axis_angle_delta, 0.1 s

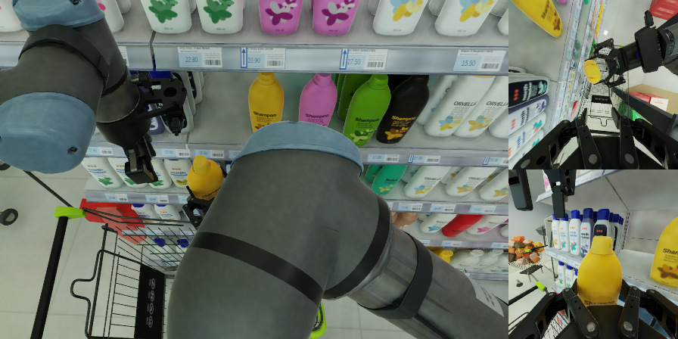R 474 144 39, 81 55 -19, 57 -82 7, 79. L 430 219 162, 0 0 -100, -97 -26 0, 53. Camera 132 4 656, 51 4 -86, 5 -100 -2

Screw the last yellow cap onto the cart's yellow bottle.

right position: 4.2 -2.1 6.4; rotation: -0.04 0.02 -1.00 23.2; gripper: 3.9
left position: -1.1 1.3 5.1; rotation: 0.00 0.00 1.00 29.1; gripper: 5.3
